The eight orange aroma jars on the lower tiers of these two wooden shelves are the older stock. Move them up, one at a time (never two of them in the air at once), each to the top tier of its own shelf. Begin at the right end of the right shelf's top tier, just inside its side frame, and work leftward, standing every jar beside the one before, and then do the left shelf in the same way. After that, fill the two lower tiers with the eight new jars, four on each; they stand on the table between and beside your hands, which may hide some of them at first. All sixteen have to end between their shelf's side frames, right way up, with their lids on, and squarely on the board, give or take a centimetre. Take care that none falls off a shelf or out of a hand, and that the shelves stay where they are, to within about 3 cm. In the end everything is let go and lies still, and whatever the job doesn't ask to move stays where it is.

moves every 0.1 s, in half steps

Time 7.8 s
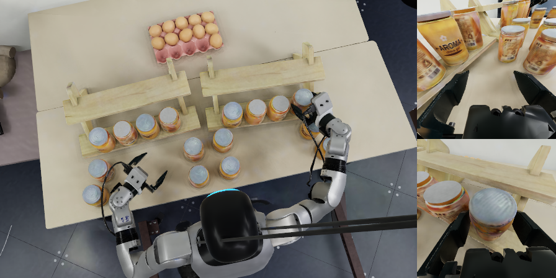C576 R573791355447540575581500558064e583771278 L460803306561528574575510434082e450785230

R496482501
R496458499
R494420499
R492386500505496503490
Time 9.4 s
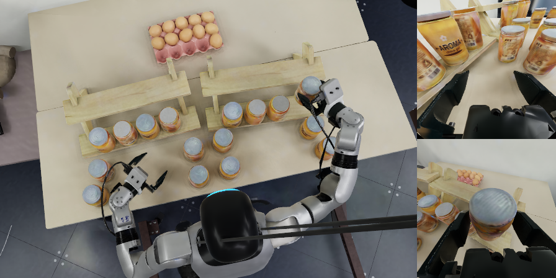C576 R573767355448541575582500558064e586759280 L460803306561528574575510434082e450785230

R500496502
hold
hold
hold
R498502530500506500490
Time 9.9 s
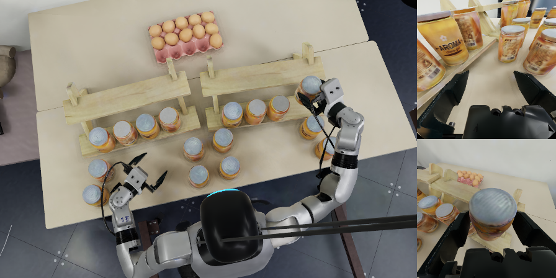C576 R572766356447540575582500558064e585758281 L460803306561528574575510434082e450785230

R496502560500512500490
R500510549496512497490
R508528542491524496490
R503524547493532496490
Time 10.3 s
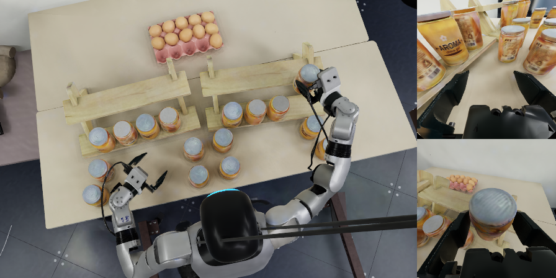C576 R572765365454539580587501549064e580757288 L460803306561528574575510434082e450785230

R494514560496536499490
R497512555495536497490
R502516539493528495490
R500514531495518493490
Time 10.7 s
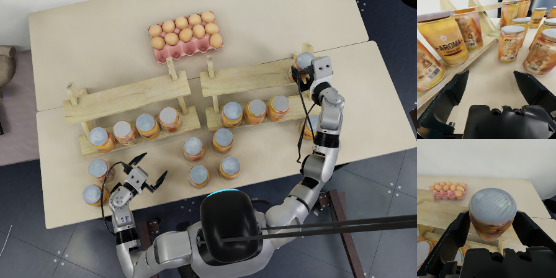C576 R570766374469540586595503532064e574756293 L460803306561528574575510434082e450785230

R498512528497512493490
R494510527499508494490
R496506518499504494490
R496512509
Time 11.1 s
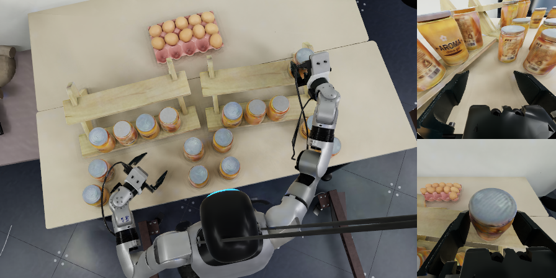C576 R571768377474541588596503527064e571755296 L460803306561528574575510434082e450785230

R495514505
R491508504
R494512501
R494516501
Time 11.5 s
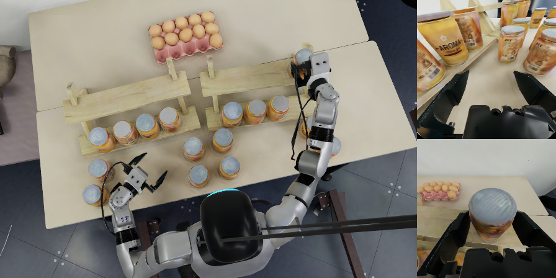C576 R571769377475541588596502527064e571755296 L460803306561528574575510434082e450785230

R496506501502498498520
R500504500500500498520
R498504500498500498515
R496508499
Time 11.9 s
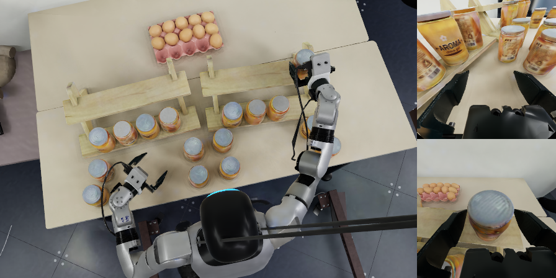C576 R572768378475539589596501526082e571756296 L460803306561528574575510434082e450785230

R494510499
R494510499
R494510499
R494510499
R496508499
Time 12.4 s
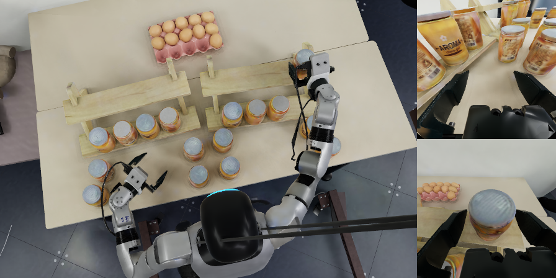C576 R571769378475540588596501527082e571756296 L460803306561528574575510434082e450785230

R498506500
R500506500
hold
hold
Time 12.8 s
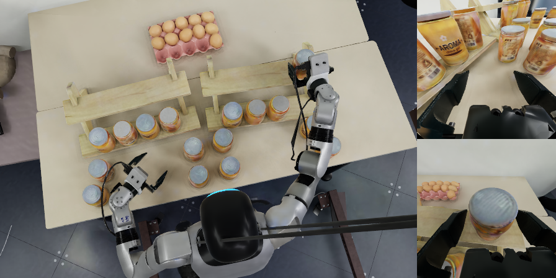C576 R571769377475541588596501527082e571757295 L460803306561529574575510434082e450785230

hold
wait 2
R508494471
R516492442
R513480423
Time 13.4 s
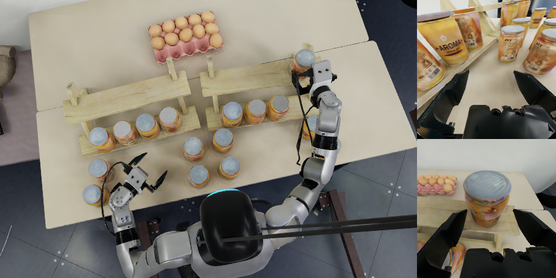C576 R574772371478544587597499526082e576760291 L460803306561529574575510434082e450785230

R500468451507496505500
R491480455509484506500
R487500451511474506500
R483510444513464507500
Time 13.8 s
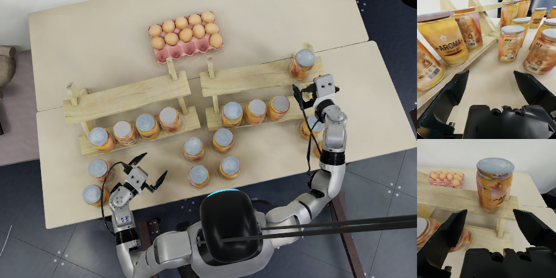C576 R574774361468542585594500535082e582765283 L460803306561529574575510434082e450785230

R474500448517458507500
R475498450517458507500
R478502449517458507500
R479504451516460509500
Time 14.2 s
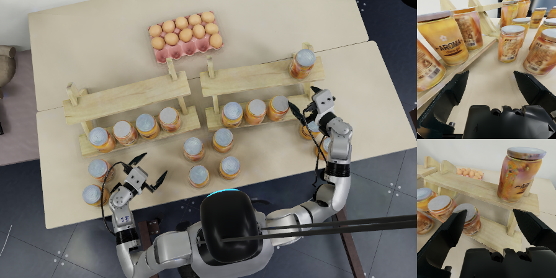C576 R569778352445535576581501558082e585769275 L460803306561529574575510434082e450785230

R482504456515464509500
R493504466511474506500
R497504473507482504500
R500506478505488503500
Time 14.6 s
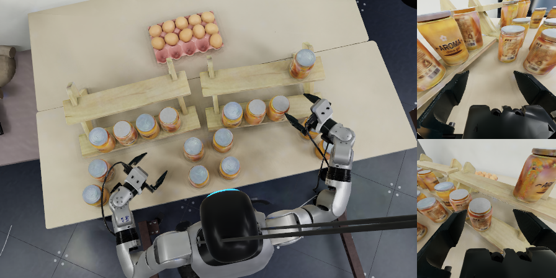C576 R566780346431529567570500571082e586771271 L460803306561529574575510434082e450785230

R502506480504492503500
R504504482504494503500
R503502484502494502500
R503502484502494502500
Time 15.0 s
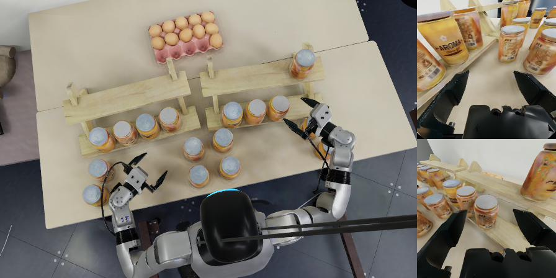C576 R565781343428527564566500575082e586772270 L460803306561529574575510434082e450785230

R505502485502496502500
R507504485502496502500
R506500491
R509498496
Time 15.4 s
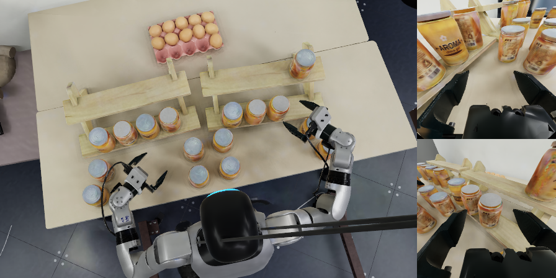C576 R564782341425526561563500578082e586773269 L460803306561529574575510434082e450785230

R511498498
R511498498
R511498498
R511498498
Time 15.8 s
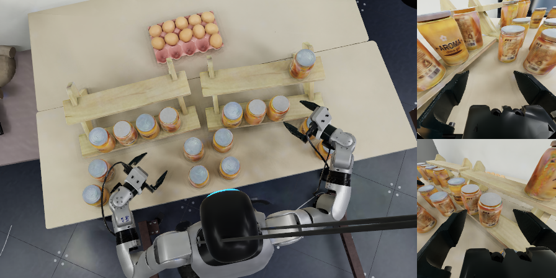C576 R564782341425526561563500578082e586773269 L460803306561529574575510434082e450785230

R506498499
R504498501
hold
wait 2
R482516517
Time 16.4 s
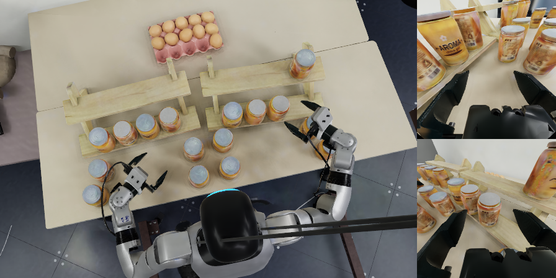C576 R565782341425525561564501577082e585773269 L460803306561529574575510434082e450785230

R465534534
R466534528
R469538524
R464536527
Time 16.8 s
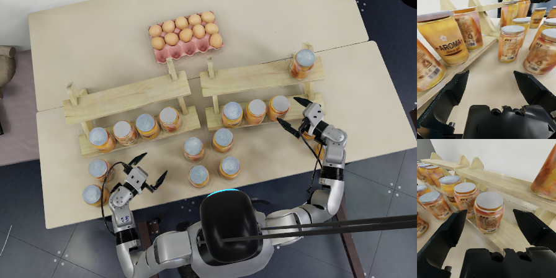C576 R559787346425525562564501577082e582776273 L460803306561529574575510434082e450785230

R462532527
R469528520
R479518512
R484512507
